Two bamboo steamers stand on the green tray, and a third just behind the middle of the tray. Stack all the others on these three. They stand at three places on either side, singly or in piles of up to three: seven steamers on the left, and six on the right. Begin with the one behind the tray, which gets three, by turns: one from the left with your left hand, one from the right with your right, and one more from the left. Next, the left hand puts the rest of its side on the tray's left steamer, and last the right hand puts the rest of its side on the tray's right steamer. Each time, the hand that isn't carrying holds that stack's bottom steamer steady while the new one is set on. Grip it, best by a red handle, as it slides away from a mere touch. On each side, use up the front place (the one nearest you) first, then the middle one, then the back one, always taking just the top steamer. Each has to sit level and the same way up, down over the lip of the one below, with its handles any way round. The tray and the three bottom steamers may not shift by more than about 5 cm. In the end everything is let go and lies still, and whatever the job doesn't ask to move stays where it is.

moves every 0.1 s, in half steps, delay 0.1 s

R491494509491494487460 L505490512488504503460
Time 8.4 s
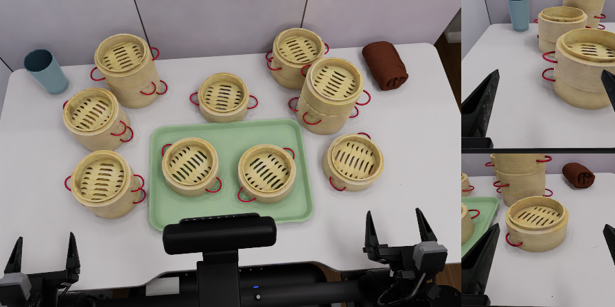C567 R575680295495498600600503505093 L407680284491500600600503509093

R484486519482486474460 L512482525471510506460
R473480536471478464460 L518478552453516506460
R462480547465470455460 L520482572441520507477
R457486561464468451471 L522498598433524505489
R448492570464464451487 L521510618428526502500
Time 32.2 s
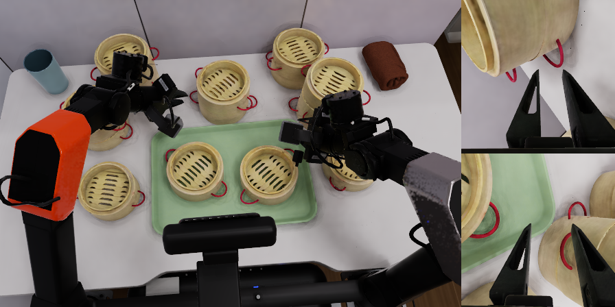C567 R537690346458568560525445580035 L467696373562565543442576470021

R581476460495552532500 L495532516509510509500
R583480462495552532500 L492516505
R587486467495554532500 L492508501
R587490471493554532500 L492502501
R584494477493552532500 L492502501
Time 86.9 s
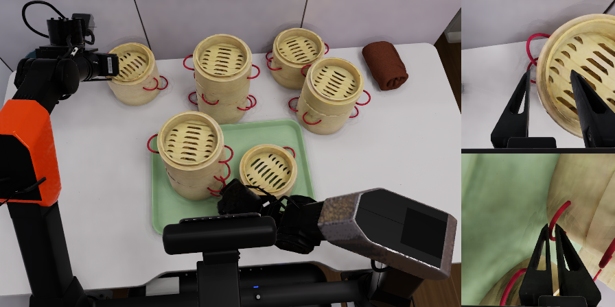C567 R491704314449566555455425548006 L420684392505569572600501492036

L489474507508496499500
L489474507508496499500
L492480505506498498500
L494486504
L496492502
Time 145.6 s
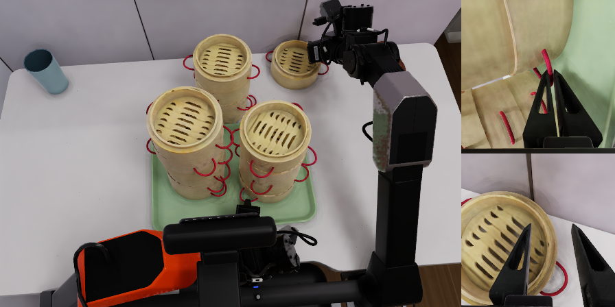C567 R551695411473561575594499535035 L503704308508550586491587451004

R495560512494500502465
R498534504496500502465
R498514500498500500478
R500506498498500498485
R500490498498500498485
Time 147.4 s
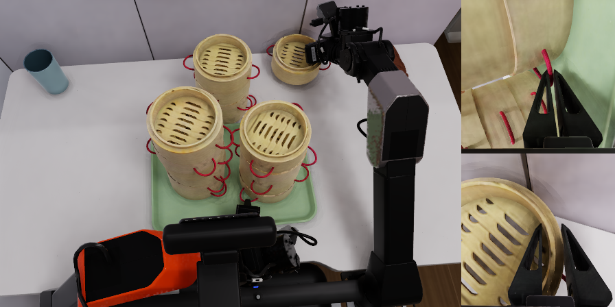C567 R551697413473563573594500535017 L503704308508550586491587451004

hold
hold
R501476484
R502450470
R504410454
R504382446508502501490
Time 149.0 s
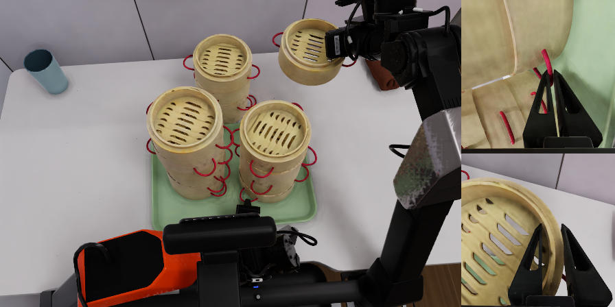C567 R548646376473561575594500533017 L503704308508550586491587451004

R468424399508500501490
R464430397508500503490
R461448389508498503490
R459464388508500503490
R455484384506498502490
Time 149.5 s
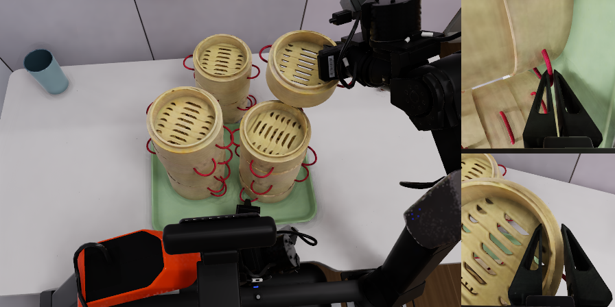C567 R538633351475558577595499531017 L503704308508550586491587451004

R453494386508498503490
R463504405506498504490
R470510423504496504490
R489520461
R495526486
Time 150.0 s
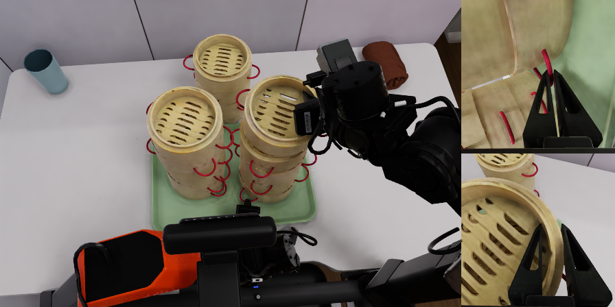C567 R528635332472555579594500533016 L503704308508550586491587451004

R502526500
R502522502
R499514508498500498490
R499508512496500498490
R495510516492500497490
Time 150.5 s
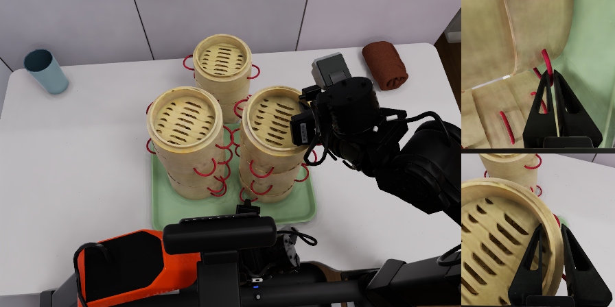C567 R529640332473556579595500533016 L503704308508550586491587451004

R493512515488500495490
R493516509486500495490
R496516504488502495490
R496514502492502497490
R496508502
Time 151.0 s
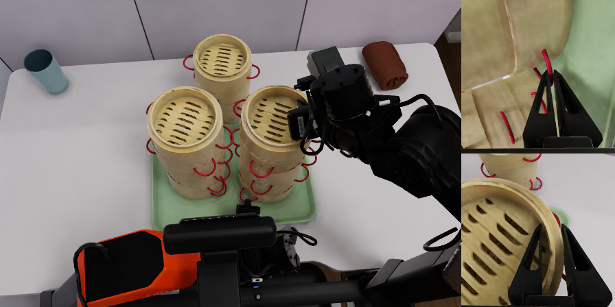C567 R528642333475562574595500532016 L503704308508550586491587451004

R498506502
R498504502
R498504502
R498504502
R500504502
hold
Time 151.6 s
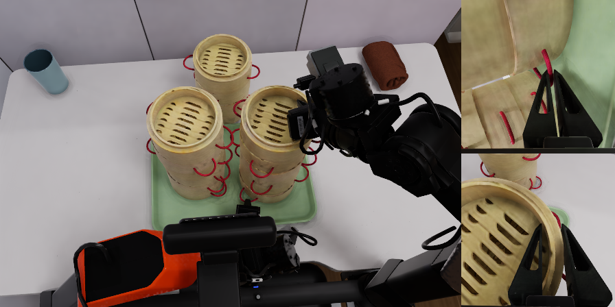C567 R528642334475563574595500532016 L503704308508550586491587451004

hold
R500500500500500500520
R500496500500500500520
R503478490502500500517
R506460480504500500500
R508446477508500503500 L500498500500500500519
R508444475508500505500 L500496500500500500519
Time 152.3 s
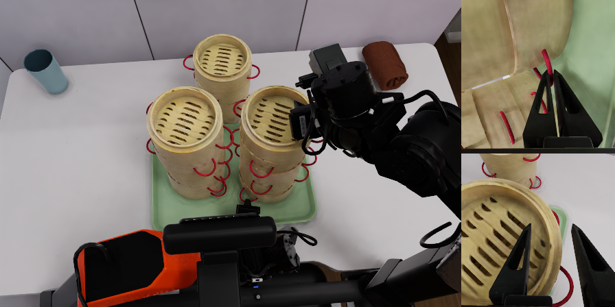C567 R529638332475562574595499532035 L503704308508550586491587451006

R525456466512506505500 L500492498500498498513
R541468461516512503500 L502482496
R567480445520518504514 L503472484
R585478435525524508514 L504462472502500494500
R579480438521520510508 L507456462502502494500
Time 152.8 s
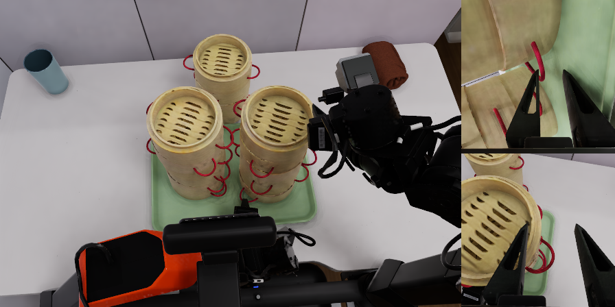C567 R539631322486551585598497518048 L501704305504552585488585449021

R566482449517514509500 L509454461505502492500
R538488471509506507500 L508450450505502492530
R517496485 L507448440502502494530
R506496496 L509458459502502494518
R504498498 L511472483503502492500
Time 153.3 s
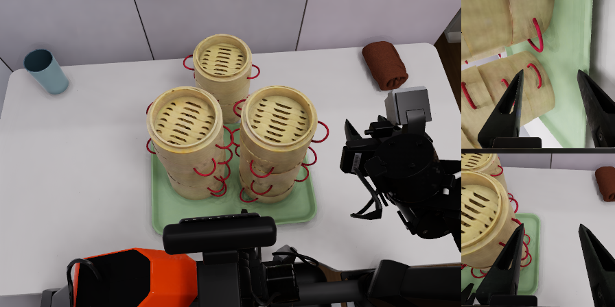C567 R547628316489544589599500512049 L501697294505552585488585449050

L508482499503500492500
L506484500502500494500
L506484500502500494500
L506484500502500494500
L504488500
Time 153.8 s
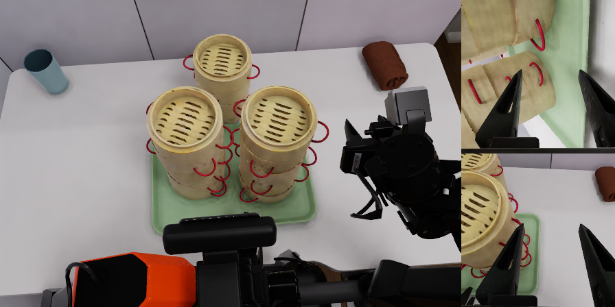C567 R547628316489544589599500512049 L501696294506551586489586449050

L504492498
L502496500
hold
hold
hold
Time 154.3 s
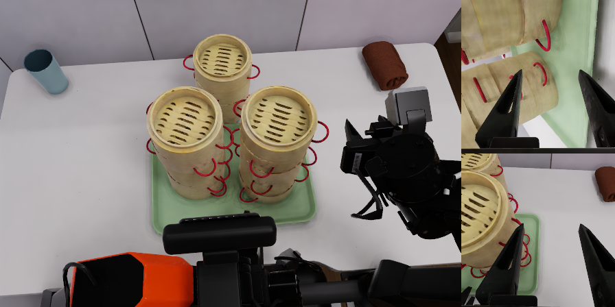C567 R547628316489544589599500512049 L502695295507551586490586450050

hold
hold
hold
hold
hold
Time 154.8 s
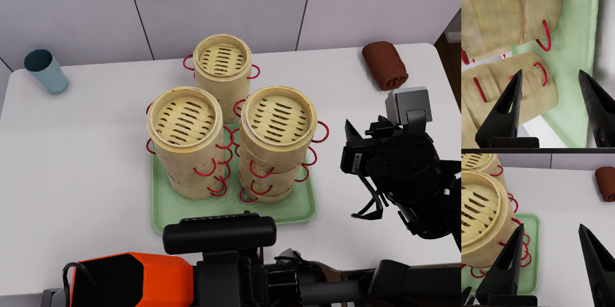C567 R547628316489544589599500512049 L502695295507551586490586450050

hold
hold
hold
hold
hold
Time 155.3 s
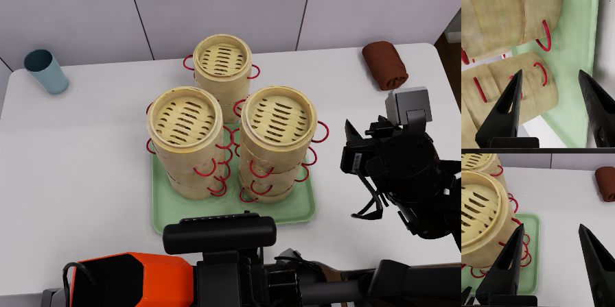C567 R547628316489544589599500512049 L502695295507551586490586450050

done
